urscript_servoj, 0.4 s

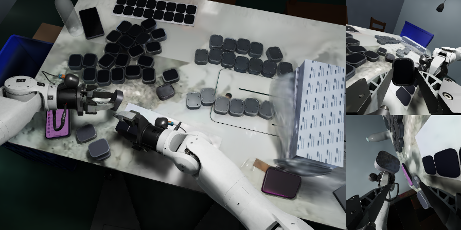R joints -66 -68 29 -83 134 20 -7, 389 178 82, 28 93 -25, -35 -14 -93, 76. L joints 53 -39 -31 -54 -65 2 -71, 459 206 105, 26 -93 -28, -82 -36 44, 49. Camera 111 -39 835, 41 7 -91, 16 -99 0
servoj([-1.1493, -1.1802, 0.4980, -1.4440, 2.3437, 0.3540, -0.1279]) # right
rq_move(20) # right
servoj([0.9320, -0.6726, -0.5377, -0.9415, -1.1371, 0.0333, -1.2395]) # left
rq_move(102) # left

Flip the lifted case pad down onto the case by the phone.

servoj([-1.1937, -1.2196, 0.5568, -1.3589, 2.4821, 0.4119, -0.0505]) # right
rq_move(19) # right
servoj([1.0073, -0.6828, -0.5788, -0.8897, -1.2480, -0.0248, -1.3393]) # left
rq_move(138) # left
